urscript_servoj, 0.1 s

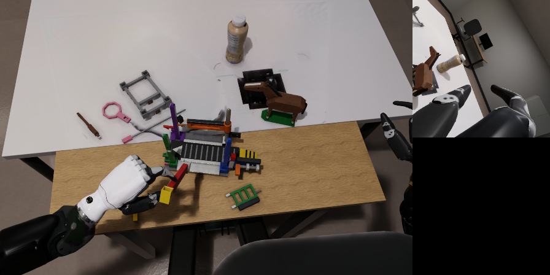R joints -6 -43 -8 -22 -9 4 -18, 428 -340 317, 85 53 -2, 25 -37 89, 26, tips -1 92 171, -1 139 178, -14 100 120, -32 100 120, -50 102 118. L joints -54 75 -79 -35 -2 -4 36, 316 118 261, 0 -88 -47, 66 -35 66, 21, tips -1 101 163, -4 141 174, 7 102 116, 26 106 115, 44 111 111. Camera 117 64 872, 44 -3 -90, -8 -100 0
servoj([-0.1025, -0.7457, -0.1324, -0.3890, -0.1656, 0.0614, -0.3138]) # right
rq_move(188) # right
set_thumb([-0.001, 0.092, 0.171]) # right
set_index([-0.001, 0.139, 0.178]) # right
set_middle([-0.014, 0.100, 0.120]) # right
set_ring([-0.032, 0.100, 0.120]) # right
set_little([-0.050, 0.102, 0.118]) # right
servoj([-0.9401, 1.3100, -1.3870, -0.6139, -0.0422, -0.0771, 0.6202]) # left
rq_move(199) # left
set_thumb([-0.001, 0.101, 0.163]) # left
set_index([-0.004, 0.141, 0.174]) # left
set_middle([0.007, 0.102, 0.116]) # left
set_ring([0.026, 0.106, 0.115]) # left
set_little([0.044, 0.111, 0.111]) # left

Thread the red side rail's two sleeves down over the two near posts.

rq_move(178) # right
set_ring([-0.032, 0.100, 0.119]) # right
servoj([-0.9436, 1.2785, -1.3610, -0.6431, -0.1788, -0.0612, 0.6640]) # left
rq_move(255) # left
